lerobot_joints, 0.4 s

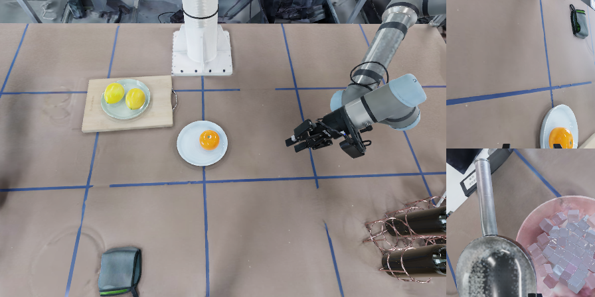R joints 77 -90 87 -40 127 80, 600 -681 209, 44 15 -89, -54 -75 -39, 3. L joints -54 -114 -75 -170 -138 -83, 551 267 169, 8 -67 -73, -9 -74 67, 46. Camera 853 4 825, -42 7 -91, 6 100 5
{"right_j1.pos": 77.5, "right_j2.pos": -89.6, "right_j3.pos": 87.1, "right_j4.pos": -39.6, "right_j5.pos": 126.8, "right_j6.pos": 79.9, "right_grip.pos": 3, "left_j1.pos": -53.8, "left_j2.pos": -113.8, "left_j3.pos": -74.6, "left_j4.pos": -169.7, "left_j5.pos": -137.6, "left_j6.pos": -82.5, "left_grip.pos": 52}

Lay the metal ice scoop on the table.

{"right_j1.pos": 64.1, "right_j2.pos": -75.5, "right_j3.pos": 83.5, "right_j4.pos": -46.0, "right_j5.pos": 118.9, "right_j6.pos": 81.6, "right_grip.pos": 0, "left_j1.pos": -53.8, "left_j2.pos": -113.8, "left_j3.pos": -74.6, "left_j4.pos": -169.7, "left_j5.pos": -137.6, "left_j6.pos": -82.5, "left_grip.pos": 52}
